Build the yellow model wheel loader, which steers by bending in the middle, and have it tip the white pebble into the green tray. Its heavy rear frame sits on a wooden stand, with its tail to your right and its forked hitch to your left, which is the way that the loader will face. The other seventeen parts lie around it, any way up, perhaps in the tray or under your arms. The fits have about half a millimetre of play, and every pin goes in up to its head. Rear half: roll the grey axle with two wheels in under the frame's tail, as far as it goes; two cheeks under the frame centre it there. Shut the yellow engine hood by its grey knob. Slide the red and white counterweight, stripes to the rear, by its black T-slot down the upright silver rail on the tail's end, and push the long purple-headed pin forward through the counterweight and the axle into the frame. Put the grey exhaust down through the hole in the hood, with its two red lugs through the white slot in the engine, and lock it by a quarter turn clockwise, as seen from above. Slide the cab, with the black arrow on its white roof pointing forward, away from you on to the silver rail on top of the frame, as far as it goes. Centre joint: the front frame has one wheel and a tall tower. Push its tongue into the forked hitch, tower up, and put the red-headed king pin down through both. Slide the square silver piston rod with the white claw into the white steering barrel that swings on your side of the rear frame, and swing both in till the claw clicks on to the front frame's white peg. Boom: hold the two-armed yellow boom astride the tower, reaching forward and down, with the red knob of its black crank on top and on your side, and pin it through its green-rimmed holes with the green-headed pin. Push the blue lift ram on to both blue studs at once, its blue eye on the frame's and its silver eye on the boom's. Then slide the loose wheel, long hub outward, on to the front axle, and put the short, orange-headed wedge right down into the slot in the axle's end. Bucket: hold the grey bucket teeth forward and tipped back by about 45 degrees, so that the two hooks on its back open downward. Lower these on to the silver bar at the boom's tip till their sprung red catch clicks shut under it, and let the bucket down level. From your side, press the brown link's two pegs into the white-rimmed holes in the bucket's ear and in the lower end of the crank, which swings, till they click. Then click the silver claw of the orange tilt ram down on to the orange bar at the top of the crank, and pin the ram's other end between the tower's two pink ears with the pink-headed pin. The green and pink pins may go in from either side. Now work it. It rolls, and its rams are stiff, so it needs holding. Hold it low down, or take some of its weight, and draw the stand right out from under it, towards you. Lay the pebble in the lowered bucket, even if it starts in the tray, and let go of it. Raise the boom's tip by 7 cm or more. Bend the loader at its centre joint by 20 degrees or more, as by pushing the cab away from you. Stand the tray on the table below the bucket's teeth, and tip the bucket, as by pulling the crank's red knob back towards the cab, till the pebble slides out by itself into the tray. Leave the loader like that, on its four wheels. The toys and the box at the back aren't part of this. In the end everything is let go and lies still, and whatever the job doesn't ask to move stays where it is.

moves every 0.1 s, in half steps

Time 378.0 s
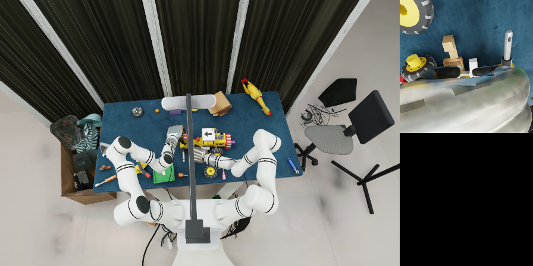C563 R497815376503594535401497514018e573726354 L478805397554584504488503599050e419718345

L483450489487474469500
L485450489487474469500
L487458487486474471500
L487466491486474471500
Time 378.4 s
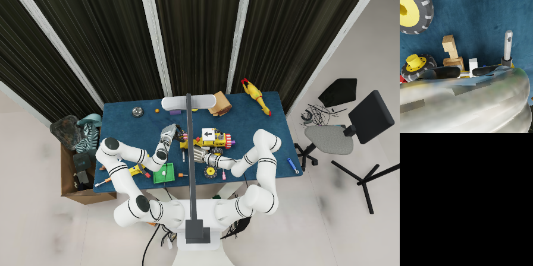C563 R497815376503594535401497514018e573726354 L476795395571570509471517594050e411712341

L491472491488474471500
L491474493488472471500
L491478493486472471500
L488480497486470471500
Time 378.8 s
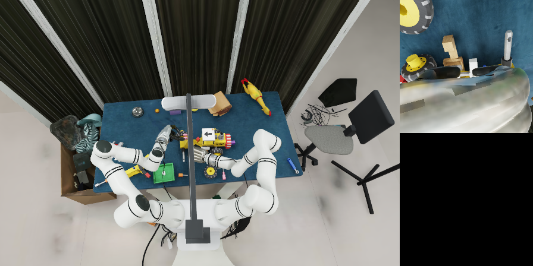C563 R497815376503594535401497514018e573726354 L475790394582554519458534584050e405712338

L488482497488470473496
L488482497488470473500
L484484499488470473500
L482486499490470475500
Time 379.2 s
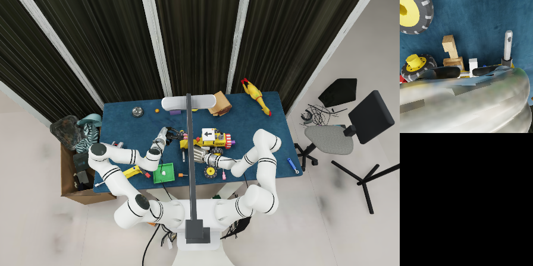C563 R497815376503594535401497514018e573726354 L473786394586538534450550571050e402713335

L482488499490468475500e483522489
L482490499490468475500e485524489
L482494499488468475500
L480494498490468477500
